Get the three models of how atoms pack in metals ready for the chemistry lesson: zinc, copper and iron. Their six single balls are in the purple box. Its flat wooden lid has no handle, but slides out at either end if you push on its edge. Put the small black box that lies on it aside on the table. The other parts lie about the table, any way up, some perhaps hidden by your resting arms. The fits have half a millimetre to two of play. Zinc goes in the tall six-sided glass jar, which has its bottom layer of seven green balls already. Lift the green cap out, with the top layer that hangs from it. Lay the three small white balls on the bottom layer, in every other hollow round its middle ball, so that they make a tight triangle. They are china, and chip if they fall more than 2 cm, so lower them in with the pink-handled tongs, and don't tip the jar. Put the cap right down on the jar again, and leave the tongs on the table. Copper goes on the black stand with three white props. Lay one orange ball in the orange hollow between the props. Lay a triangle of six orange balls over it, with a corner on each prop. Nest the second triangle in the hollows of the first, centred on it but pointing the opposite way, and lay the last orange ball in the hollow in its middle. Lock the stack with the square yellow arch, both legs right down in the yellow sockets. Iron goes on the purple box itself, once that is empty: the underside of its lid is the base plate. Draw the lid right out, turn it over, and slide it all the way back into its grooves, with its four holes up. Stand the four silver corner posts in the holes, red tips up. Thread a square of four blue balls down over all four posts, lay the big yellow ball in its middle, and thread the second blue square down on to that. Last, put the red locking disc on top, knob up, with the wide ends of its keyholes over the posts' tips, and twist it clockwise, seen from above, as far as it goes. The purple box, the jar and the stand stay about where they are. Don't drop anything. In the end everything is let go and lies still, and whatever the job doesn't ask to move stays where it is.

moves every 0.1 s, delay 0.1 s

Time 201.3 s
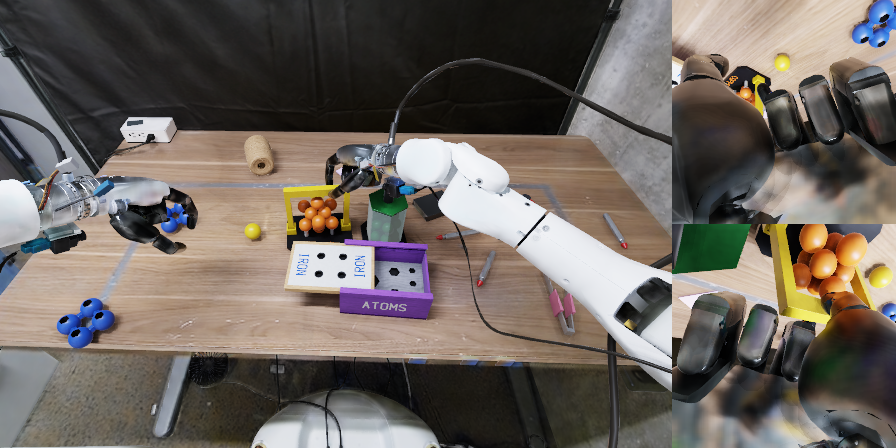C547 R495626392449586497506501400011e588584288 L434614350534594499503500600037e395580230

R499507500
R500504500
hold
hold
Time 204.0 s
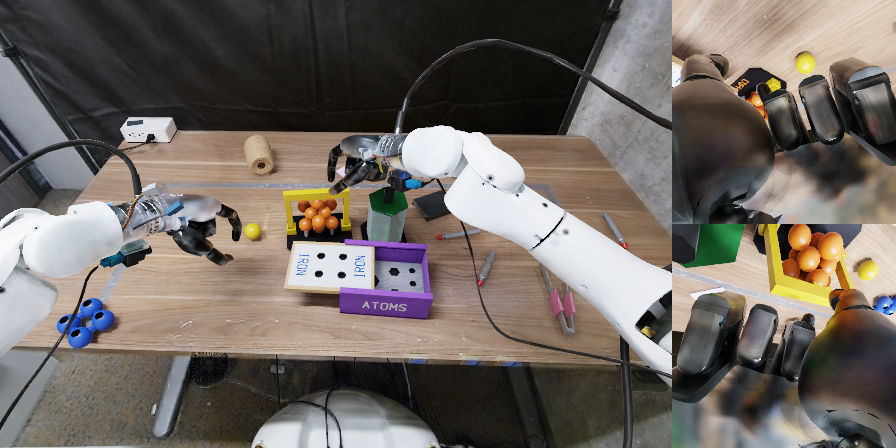C547 R498615386448586500502501400025e593584285 L453628353534594498503500600037e400586235

R531495495500508500500 L527517507
R537494496500510500500 L533521506
R527497496500507500500 L524515504
R527499497500507500500 L521515503
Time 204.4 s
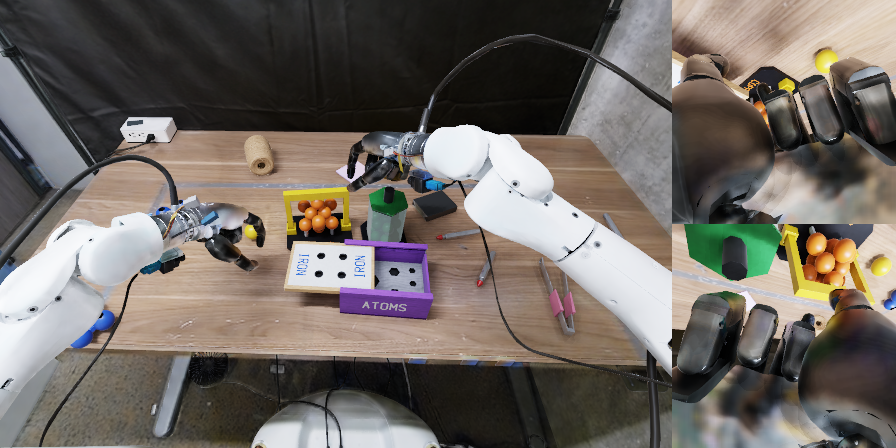C547 R509613385449586505491501400025e598585280 L463634355534594499503500600037e404590237

R534501497500509500500 L520520503
R540502498500511499500 L524524500
R527502498500507499500 L517516500
R526503499499506500500 L509506500
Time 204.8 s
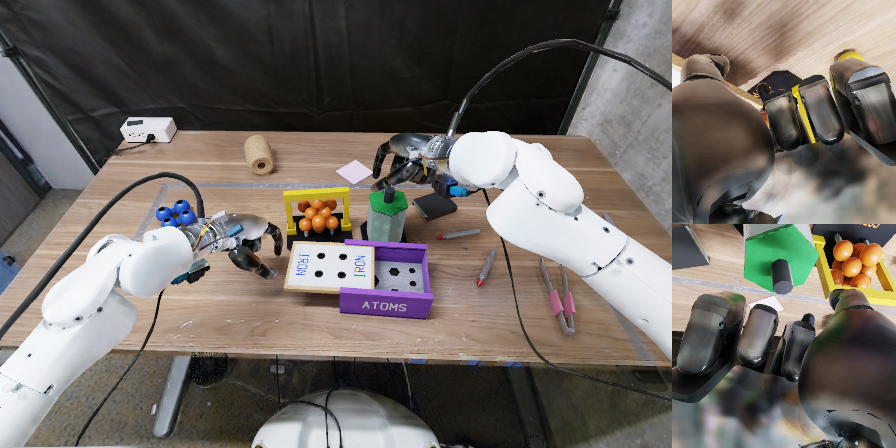C547 R521613384450586511480501402025e602585274 L470642355534594499503500600037e407592239

R532503500500508500500 L502500502
R540504500500511500500
R526503498499507500500
R527504499499507500500
